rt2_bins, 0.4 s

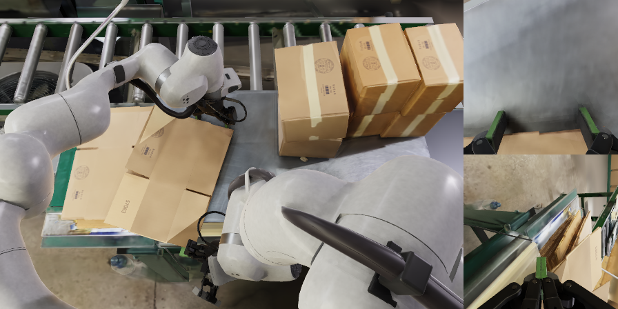R 261 133 -4, 18 75 -63, 22 60 77, 0. L 656 63 0, 0 -2 -100, -33 -94 2, 90. Camera 70 10 958, 45 0 -89, -1 -100 0

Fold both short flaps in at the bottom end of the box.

0 128 128 128 128 128 128 255 128 128 128 128 127 128 1
